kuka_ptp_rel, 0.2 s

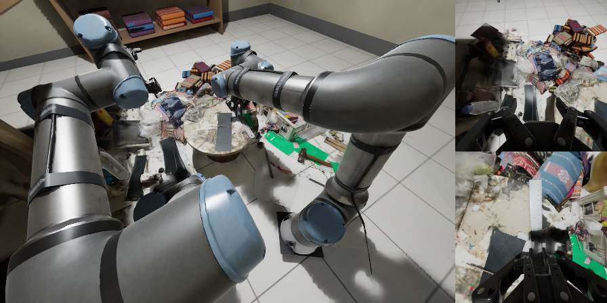R joints -50 -106 -94 -71 90 15, 532 1 14, 0 0 -100, 42 -91 0, 26. L joints -54 -58 -120 -64 86 8, 398 380 191, 42 23 -88, 46 -89 -1, 88. Camera -116 -13 578, 57 8 -82, 8 -100 -4

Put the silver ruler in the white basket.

R: PTP_REL {A1 -0.03, A2 0.56, A3 1.80, A4 -2.35, A5 0.00, A6 -0.03}
R: GRIP(0.0)
